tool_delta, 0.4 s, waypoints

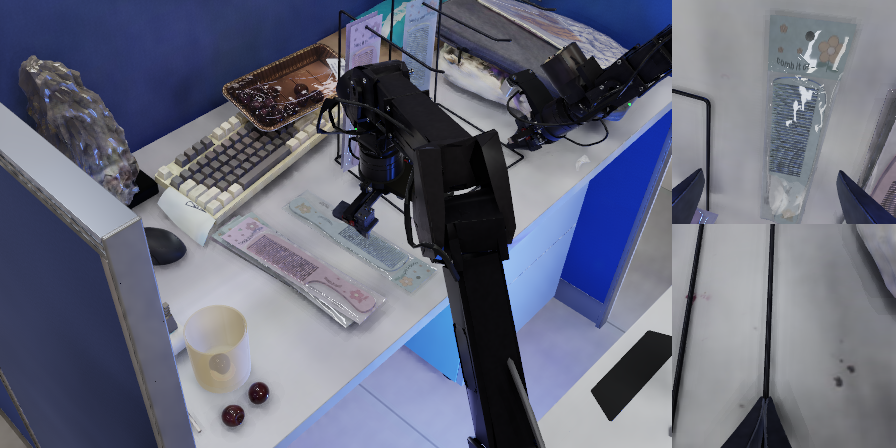R 310 831 1057, -50 78 37, 75 17 64, 4. L 69 766 817, 7 99 14, -60 15 -79, 87. Camera 843, 0 70 72, 100 0 0

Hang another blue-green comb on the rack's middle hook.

R500500500500500500496 L511512508482502517501
